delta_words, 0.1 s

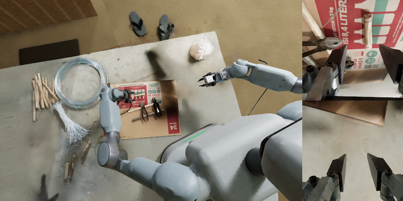R 337 1115 302, -52 86 -5, -32 -14 94, 31. L -125 1172 219, 40 91 12, -10 -9 99, 45. Camera 1262, 0 99 16, 100 0 0

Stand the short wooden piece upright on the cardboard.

R right 0 tipaway 0 open 1 L right 1 down 17 away 11 tipaway 1 ccw 8 tipright 3 close 1
